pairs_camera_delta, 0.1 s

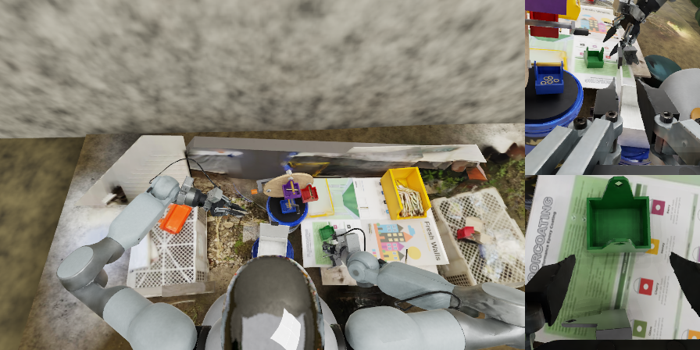R 299 278 1204, -8 -6 99, 98 -17 7, 75. L -73 141 1068, 93 31 20, -12 77 -62, 16. Camera 1267, -2 -44 -90

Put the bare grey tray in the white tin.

R: position x=-2 y=-1 z=-2 rotation rx=+0.1 ry=-0.1 rz=+0.0 grip=+1 | L: grip=+1
